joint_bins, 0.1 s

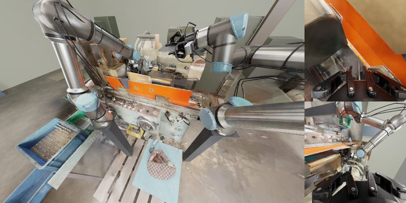R joints 110 -127 140 -168 -59 63, 264 -54 731, 56 75 -35, 2 42 91, 45. L joints 61 -72 107 -117 -99 -63, 494 259 388, -19 -7 -98, -55 83 5, 40. Camera -337 0 881, 70 8 -71, 7 -100 -4

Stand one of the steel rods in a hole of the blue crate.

145 150 129 97 112 141 129 131 134 130 122 127 129 116
